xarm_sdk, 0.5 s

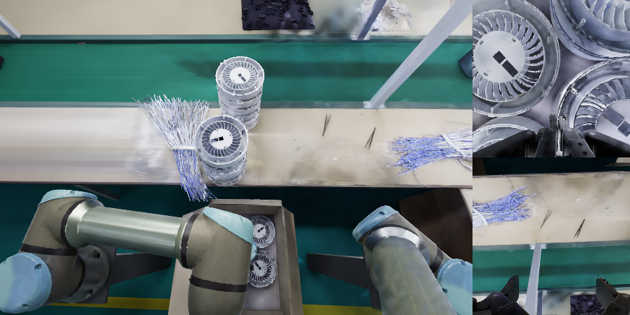R 368 -526 513, 45 1 -89, 4 100 3, 88. L 68 -28 -308, 0 0 -100, 3 100 0, 4. Camera 77 -3 867, 36 2 -93, 1 -100 -1
right.set_servo_cartesian([367.7, -526.1, 513.5, 178.1, 26.9, 177.0])
right.set_gripper_position(850)
left.set_servo_cartesian([68.2, -27.8, -308.2, 179.8, 0.0, 178.0])
left.set_gripper_position(41)

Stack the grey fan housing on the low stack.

left.set_servo_cartesian([66.8, -30.4, -275.5, 179.9, 0.0, 178.0])
left.set_gripper_position(0)
